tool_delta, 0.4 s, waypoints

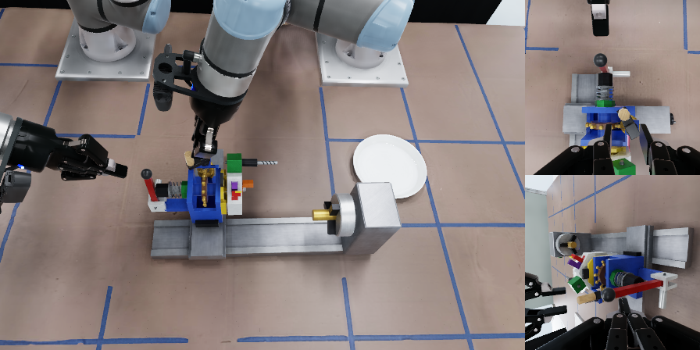R -223 585 331, 82 58 4, -58 82 -3, 0. L -84 554 370, -29 96 -2, -5 0 100, 32. Camera 792, 5 87 49, 100 -5 0

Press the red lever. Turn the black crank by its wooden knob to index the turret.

R500500500500500500500 L518500504499496500499
